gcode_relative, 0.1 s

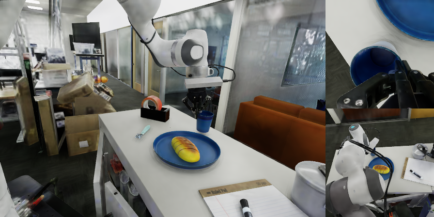R 661 -197 84, 5 -11 -99, -50 86 -12, 5. Camera -36 -402 349, 83 45 -32, 49 -87 5

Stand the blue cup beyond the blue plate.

G91 G1 X0.0 Y-0.3 Z-2.7 A0.0 B0.0 C0.0 S0.4
